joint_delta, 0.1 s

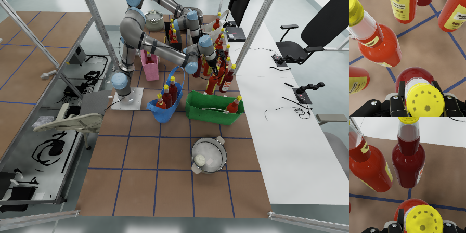R joints 86 -68 91 -143 -85 -11, 746 -266 232, 47 6 -88, 13 -99 0, 37. L joints -113 -115 -84 -48 87 7, 633 -52 232, 33 -19 -93, -51 -86 0, 37. Camera 425 -1127 1007, 0 50 -86, 100 2 1

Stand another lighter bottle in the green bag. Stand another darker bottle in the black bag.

R499492488522500499463 L503509508479500503464
